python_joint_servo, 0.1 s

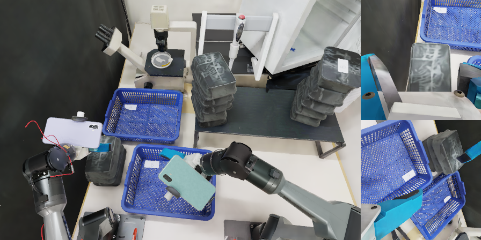R joints 58 73 -71 9 59 41, 177 36 211, 17 55 -82, 41 71 57, 127. L joints 28 48 -55 -12 64 158, 234 357 212, 62 8 -78, 11 -99 -1, 127. Camera -81 7 915, 53 3 -85, 6 -100 0
right.servo_j([1.019, 1.268, -1.236, 0.148, 1.036, 0.722])
right.gripper.move(0.127)
left.servo_j([0.487, 0.844, -0.960, -0.204, 1.114, 2.765])
left.gripper.move(0.127)

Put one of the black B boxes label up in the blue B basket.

left.servo_j([0.362, 0.851, -0.859, -0.129, 1.034, 2.660])
